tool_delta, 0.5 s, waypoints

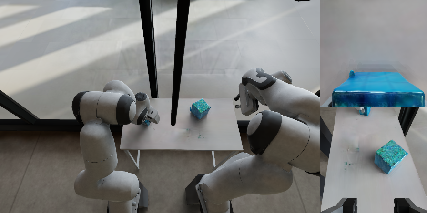R 417 869 532, -47 88 6, 14 0 99, 38. L -127 1093 545, 1 100 0, 90 -1 -43, 56. Camera 1132, -2 86 51, 100 3 0

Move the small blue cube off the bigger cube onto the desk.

R500500500500500499503 L504497502501500499496
